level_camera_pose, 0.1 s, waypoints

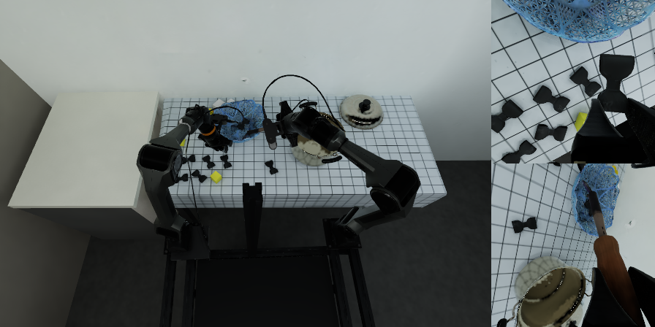R 104 714 510, -21 81 54, -26 -58 77, 30. L -115 894 526, 27 96 1, 89 -25 -38, 32. Camera 1008, -2 89 46, 100 2 0
R526678377479581554474442577030 L471724382527596501589475462032

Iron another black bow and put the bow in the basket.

R518681380476580555471440575000 L471723382528596501589474463000
